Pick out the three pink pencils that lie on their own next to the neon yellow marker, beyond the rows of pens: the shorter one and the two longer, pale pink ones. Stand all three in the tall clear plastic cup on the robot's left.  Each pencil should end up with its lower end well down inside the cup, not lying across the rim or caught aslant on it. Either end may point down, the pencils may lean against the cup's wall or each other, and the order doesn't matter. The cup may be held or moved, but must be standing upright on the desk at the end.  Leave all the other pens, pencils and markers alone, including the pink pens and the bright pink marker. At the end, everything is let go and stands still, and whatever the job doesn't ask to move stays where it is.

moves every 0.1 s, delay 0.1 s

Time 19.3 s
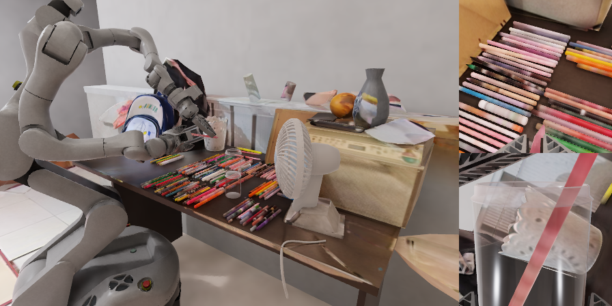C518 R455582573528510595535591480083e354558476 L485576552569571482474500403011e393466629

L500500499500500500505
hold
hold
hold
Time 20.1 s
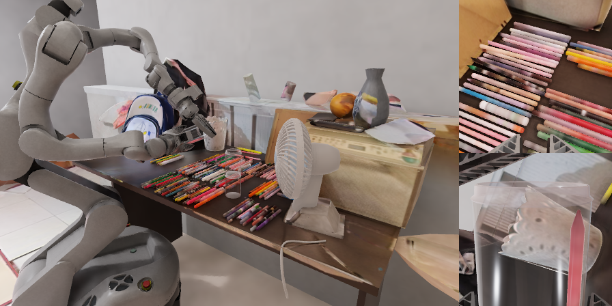C518 R455582573528510595535591480083e354558476 L485576552569571482475500403018e393465628

L520489505500491501500
L527484507500487501500
L525485512499482500500
L520489517498478500500
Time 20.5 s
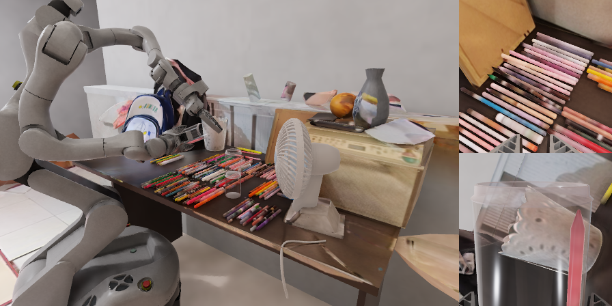C518 R455582573528510595535591480083e354558476 L493570555570571492490499401018e397464623

L513495519497477499500e516495473
L509497520497476498500e518476456
L512493523498476497500
L518489523498476496500
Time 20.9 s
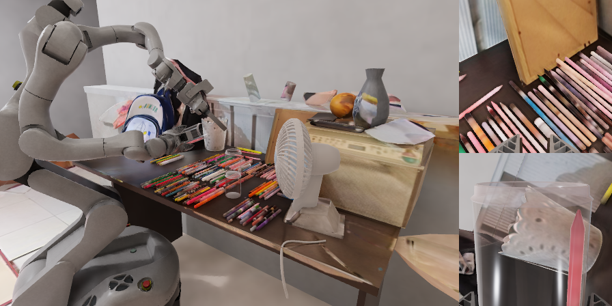C518 R455582573528510595535591480083e354558476 L497570564569572513524495403018e402461613

L523508531499486500500e508493473
L529522536500496502500e504504492
L528535534501509505500
L526542527501519506500
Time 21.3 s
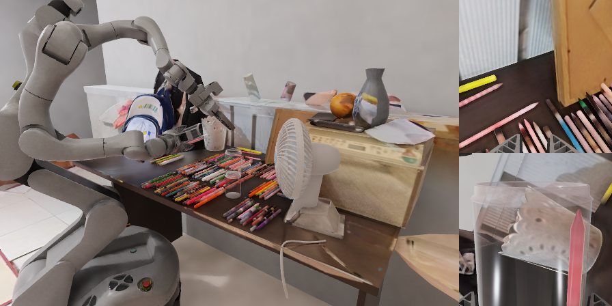C518 R455582573528510595535591480083e354558476 L506576576565572522538494408018e405459603

L523543527502522507500
L521541525502523507500
L520541523502523507500
L519541523502522507500
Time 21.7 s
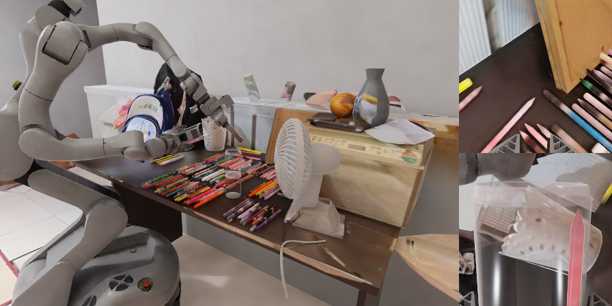C518 R455582573528510595535591480083e354558476 L516592585563578503507498400018e406466607

L515536517502519506500e509536489
L512531514502516505500e508539485
L505524510501510504500
L502517507501506503500
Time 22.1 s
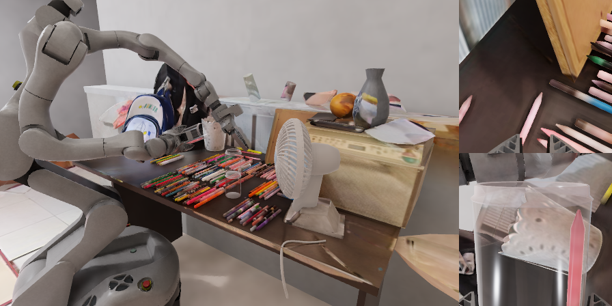C518 R455582573528510595535591480083e354558476 L523605592557582490482500402018e409478602

L501508502500504502500
L499504501
L498502500
L498502501
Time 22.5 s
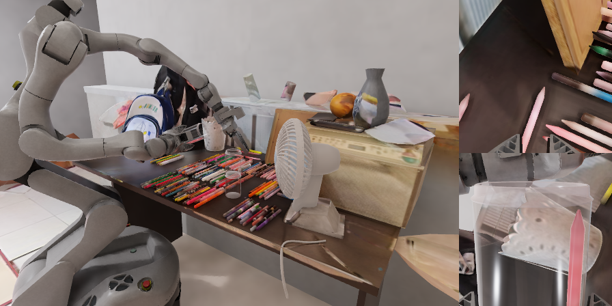C518 R455582573528510595535591480083e354558476 L524607593555583487478500403018e410483599

L498501501
L498501501
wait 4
L505501499500500498500
L510502498499500496500
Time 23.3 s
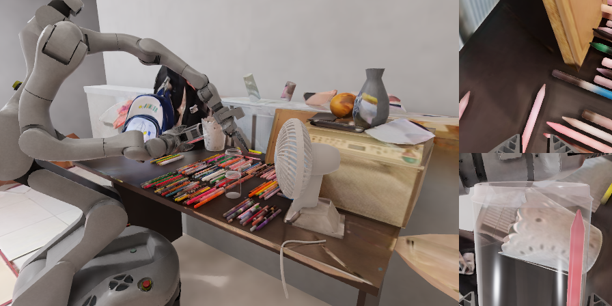C518 R455582573528510595535591480083e354558476 L524608593554583487477500403018e410484599

L521503496498500491500
L528504493497501487500
L523508492497501488500
L516511494497500491500
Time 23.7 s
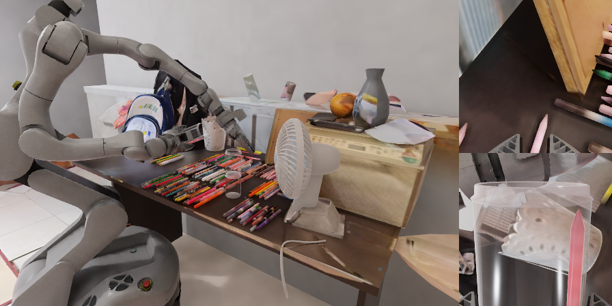C518 R455582573528510595535591480083e354558476 L533609591566574484476501403018e410491598

L509511496498500495500
L504511497
L502508498
L501506498
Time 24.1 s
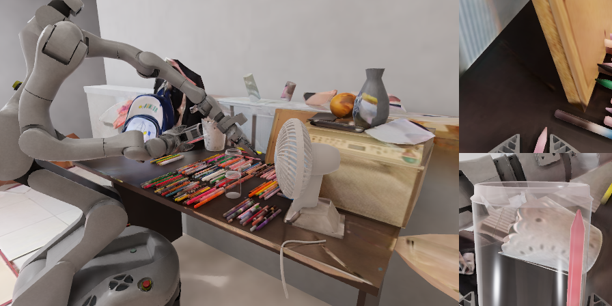C518 R455582573528510595535591480083e354558476 L535612590569571483476500403018e409498596

L500505499
L499504499
L499503500
hold
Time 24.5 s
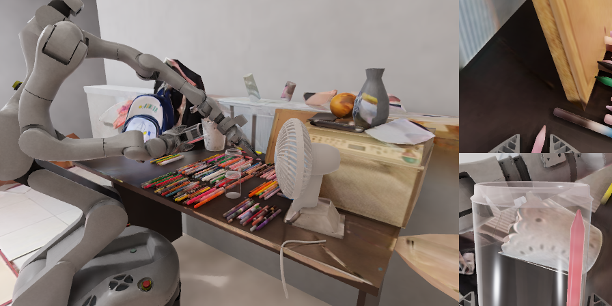C518 R455582573528510595535591480083e354558476 L535613590569570483476500403018e409500594

hold
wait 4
L500501500
hold
hold
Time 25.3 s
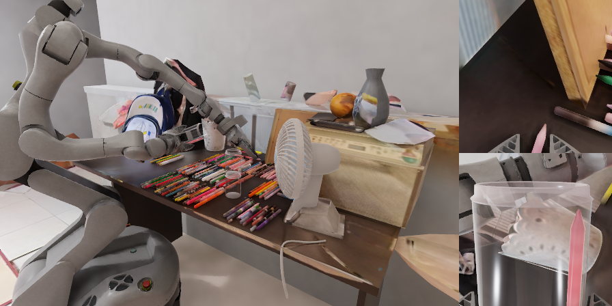C518 R455582573528510595535591480083e354558476 L535614590569570483476500403018e409500594

hold
hold
L500501499500500500487
L500501499500500500487
hold
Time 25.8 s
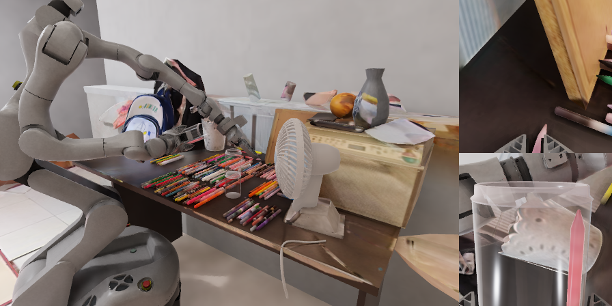C518 R455582573528510595535591480083e354558476 L535614590569570483476500403007e409500594

hold
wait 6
L499496500500500500495
L499491499500499501495
L498476498501496504495
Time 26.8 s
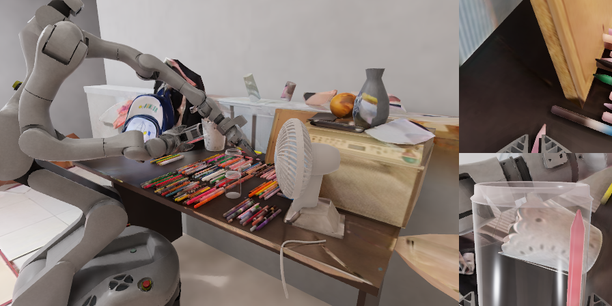C518 R455582573528510595535591480083e354558476 L535614589569571483476500403006e409498595

L497463497501493506509
L493451483501495504500
L488448471
L485447460500500498500e490453526
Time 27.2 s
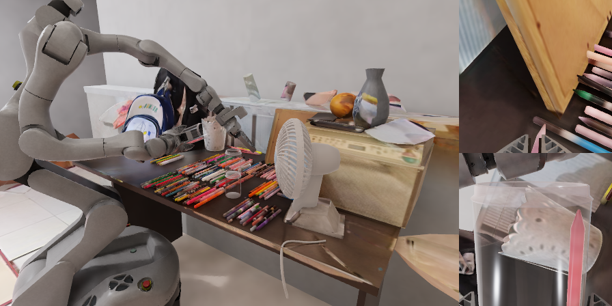C518 R455582573528510595535591480083e354558476 L530599581564576488482500402006e409480601

L485448457500502496500e488462526
L481454457500502496500
L482455455499502496500
L480458450499502496500
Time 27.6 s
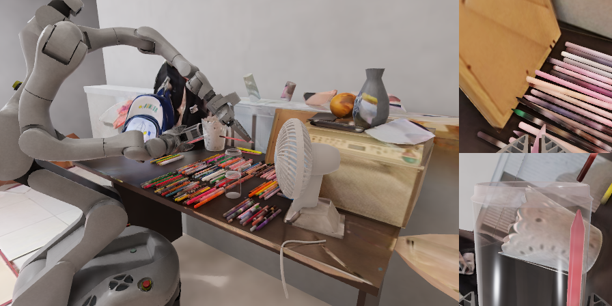C518 R455582573528510595535591480083e354558476 L522581562567573485478500402006e406467608

L477464449499502496500e494487508
L477474453499502497500e496497507
L478486462500501498500
L485491473
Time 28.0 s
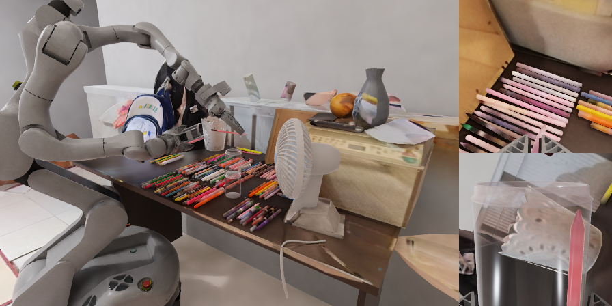C518 R455582573528510595535591480083e354558476 L514571545569570483476500403006e404462609

L490493480499501499500
L496495492e500502502
L500496498
L501499502
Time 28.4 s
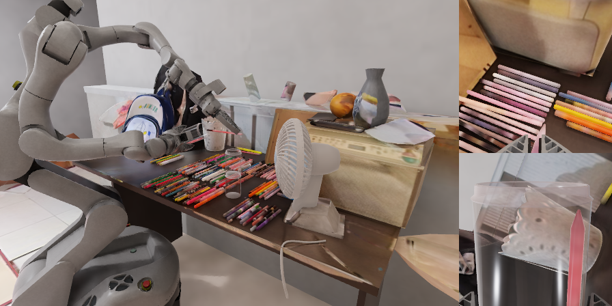C518 R455582573528510595535591480083e354558476 L510569538570569481474500403006e405462608

L501499502
L501498502
L501498502
hold
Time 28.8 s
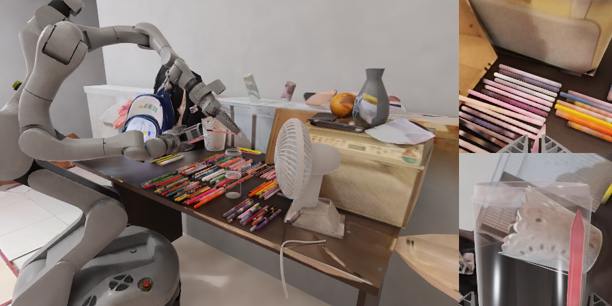C518 R455582573528510595535591480083e354558476 L510569538570569482475500403006e405462609

hold
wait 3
L497501502
L493502503
L486505508
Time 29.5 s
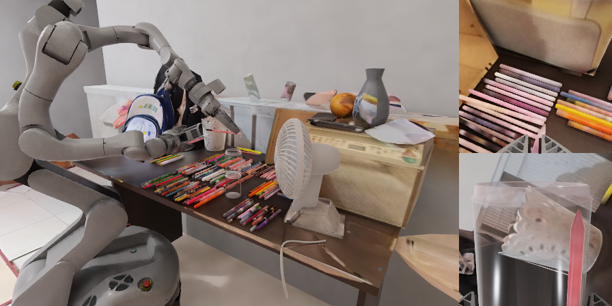C518 R455582573528510595535591480083e354558476 L509569538570569482475500403006e404462610

L481506512
L475507515
L472507517
L471507518
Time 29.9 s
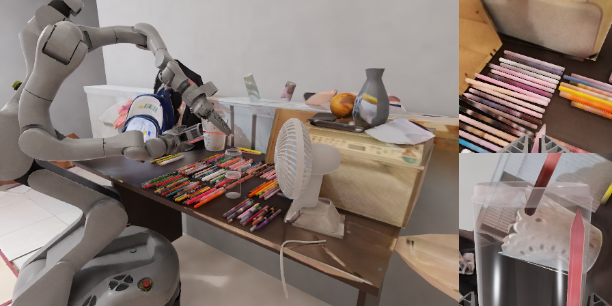C518 R455582573528510595535591480083e354558476 L500572543570569482474501403006e401463616

L471507518e485509527
L474506515e486510524
L475509514
L482507510
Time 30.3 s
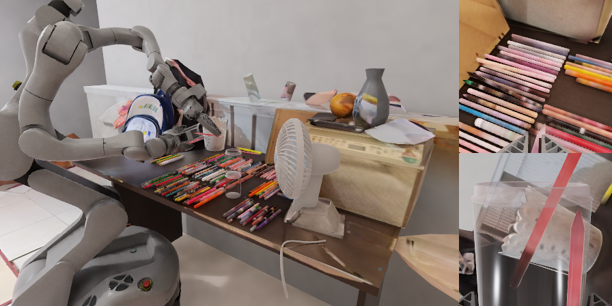C518 R455582573528510595535591480083e354558476 L489575550570569482474501403006e396464625

L490503506
L496501503
hold
hold
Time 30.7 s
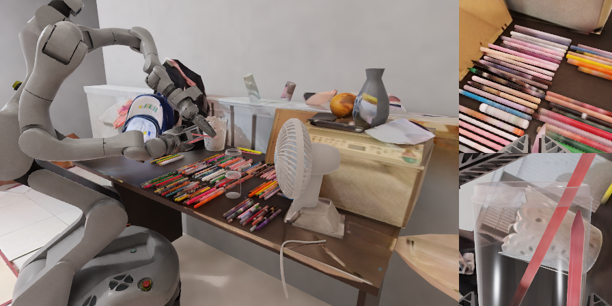C518 R455582573528510595535591480083e354558476 L485576552570569482475500403006e393465628

hold
hold
L500500500501500500514
L500501500501500500512
L500501499500500500507
